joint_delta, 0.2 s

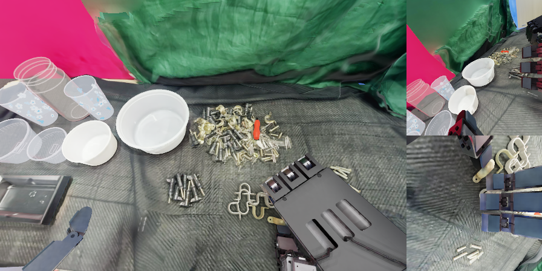R joints 102 -99 -95 -63 51 -1 -83, 427 -7 22, -3 -22 -97, -99 14 0, 8, tips -111 -71 126, -93 -90 119, -63 -101 117, -41 -118 109. L joints -84 -43 -144 92 -98 -137 -27, 423 442 169, 94 -1 -35, 0 -100 2, 114, tips -111 41 144, -161 175 129, -136 197 130, -110 216 121. Camera 401 138 418, 49 6 -87, 3 -100 -5

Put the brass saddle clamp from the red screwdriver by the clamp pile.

R503505493508503495504499t500500500i500500500m500500500r500500500 Lt499500500i501499501m500499500r500500500
